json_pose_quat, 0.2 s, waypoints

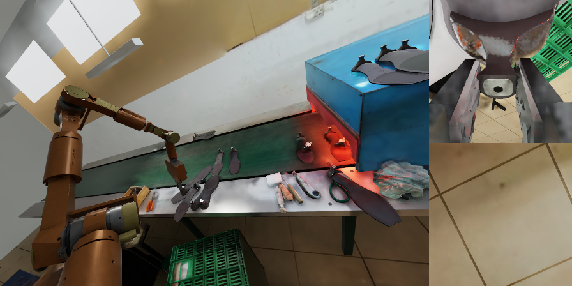R 525 -414 -344, 35 2 -94, 1 -100 -2, 84. L 481 688 145, -35 6 -93, -17 -99 0, 14. Base. Head 45 40. Camera 326 24 617, 52 71 -47, 59 -70 -40
{"right": {"position": [0.525, -0.414, -0.344], "rotation": [0.008, -0.984, -0.001, -0.177], "gripper": 0.084}, "left": {"position": [0.481, 0.688, 0.145], "rotation": [0.014, -0.980, 0.083, 0.181], "gripper": 0.014}, "base": [0.000, 0.000, 0.000], "head": [0.786, 0.698]}

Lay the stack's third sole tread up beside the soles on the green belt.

{"right": {"rotation": [0.008, -0.984, -0.002, -0.177]}, "left": {"position": [0.500, 0.692, 0.146], "rotation": [0.019, -0.978, 0.116, 0.170], "gripper": 0.000}, "head": [0.786, 0.697]}
